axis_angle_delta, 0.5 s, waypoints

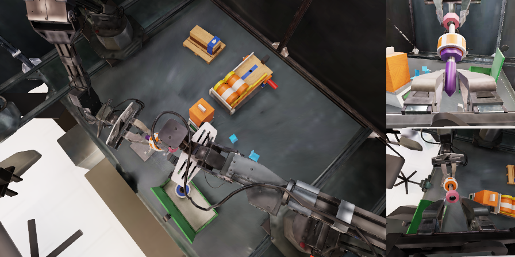R -139 -55 205, -19 64 -74, 96 27 -1, 30. L -168 31 116, 33 -94 10, -94 -33 0, 14. Camera -187 -190 793, 19 22 -96, 74 -67 -1

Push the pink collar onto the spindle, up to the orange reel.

right position: -0.3 0.4 0.1; rotation: 0.83 0.54 0.12 0.7; gripper: 0.0
left position: 0.0 0.0 0.0; rotation: -0.90 -0.34 0.26 0.1; gripper: 0.0
